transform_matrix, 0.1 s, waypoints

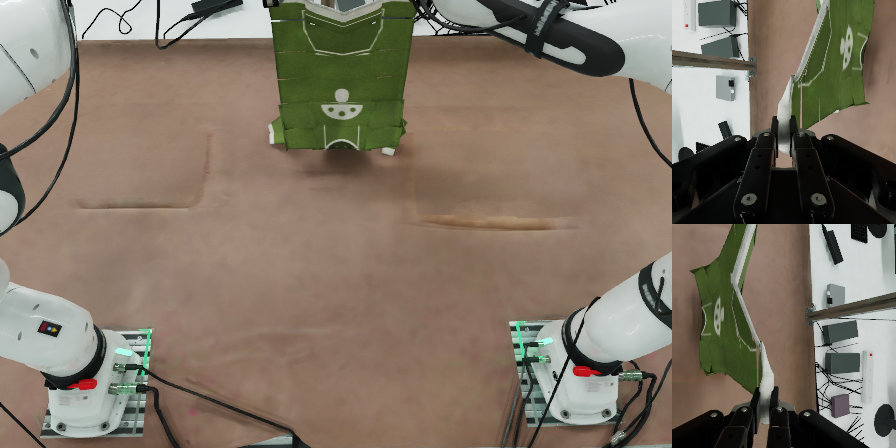R 549 -144 522, 45 14 -88, 89 -5 45, 12. L 553 91 521, 45 -16 -88, -89 -2 -45, 12. Camera -233 20 1125, 45 -2 -89, -3 -100 1
right matrix: -0.018 0.891 0.454 0.549 0.989 -0.052 0.142 -0.144 0.150 0.451 -0.880 0.522; gripper: 0.012
left matrix: -0.055 -0.891 0.451 0.553 -0.987 -0.019 -0.157 0.091 0.148 -0.454 -0.879 0.521; gripper: 0.012

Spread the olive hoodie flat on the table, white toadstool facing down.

right matrix: -0.009 0.894 0.448 0.545 0.988 -0.061 0.141 -0.145 0.153 0.444 -0.883 0.521; gripper: 0.000
left matrix: -0.058 -0.893 0.446 0.553 -0.988 -0.014 -0.157 0.091 0.147 -0.449 -0.881 0.521; gripper: 0.000
